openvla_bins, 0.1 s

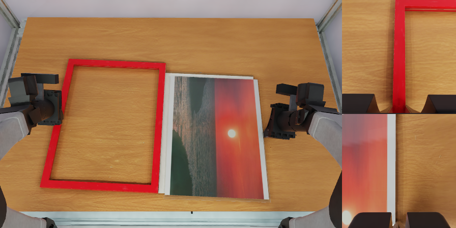R 296 68 880, -26 4 96, 96 15 25, 0. L -357 11 884, 1 -18 98, 100 5 0, 18. Camera 843, 2 -40 -92

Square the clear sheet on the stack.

124 128 128 127 127 127 0 127 128 128 128 128 128 0
